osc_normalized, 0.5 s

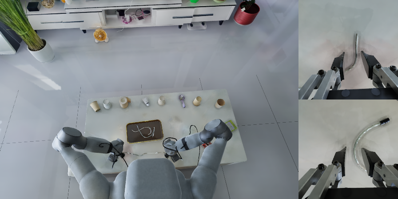R 242 -170 12, 0 0 -100, -55 84 0, 30. L 254 225 13, -1 0 -100, 57 82 0, 29. Camera 41 12 1477, 44 -2 -90, -3 -100 1

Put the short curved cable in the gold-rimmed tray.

[-0.001, 0.002, -0.009, 0.003, 0.003, 0.002, 1.00, -0.002, 0.001, -0.009, -0.004, 0.003, -0.002, 1.00]
